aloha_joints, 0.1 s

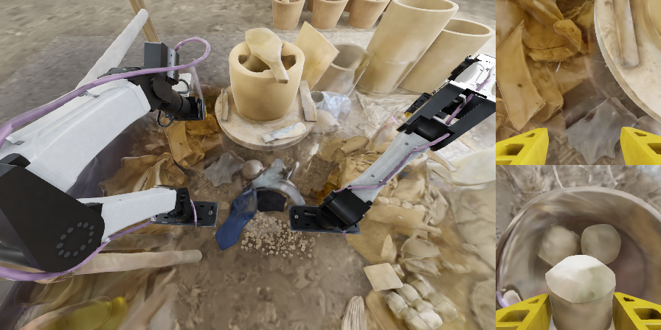R joints -46 155 150 -66 -1 -1, 406 -643 226, 23 -21 -95, -70 -71 -2, 41. L joints -5 65 51 -42 -5 -7, 293 212 350, 57 3 -82, 6 -100 1, 50. Camera -97 -8 737, 46 5 -89, 5 -100 -3
[-0.092, 1.129, 0.893, -0.738, -0.079, -0.126, 0.53, -0.808, 2.710, 2.610, -1.159, -0.023, -0.026, 0.43]

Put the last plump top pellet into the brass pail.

[-0.092, 1.129, 0.893, -0.738, -0.079, -0.126, 0.53, -0.813, 2.777, 2.646, -1.177, -0.037, -0.046, 0.42]
